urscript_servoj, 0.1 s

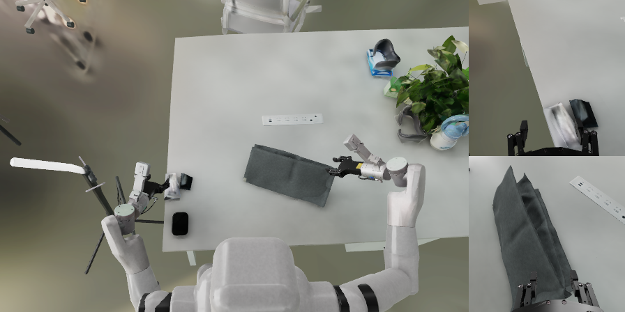R joints 17 49 6 -88 1 39 80, 476 -352 181, 45 54 -70, 76 -65 -1, 49. L joints 3 16 -23 -116 16 56 -54, 465 333 122, 78 -22 -59, -27 -96 -1, 70. Camera 3 47 1225, 45 -2 -89, -4 -100 0
servoj([0.2915, 0.8513, 0.1059, -1.5298, 0.0099, 0.6786, 1.3877]) # right
rq_move(77) # right
servoj([0.0503, 0.2731, -0.4084, -2.0175, 0.2710, 0.9739, -0.9460]) # left
rq_move(0) # left

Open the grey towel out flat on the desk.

servoj([0.6007, 0.9159, -0.2898, -1.4280, 0.0991, 0.6098, 1.3900]) # right
rq_move(118) # right
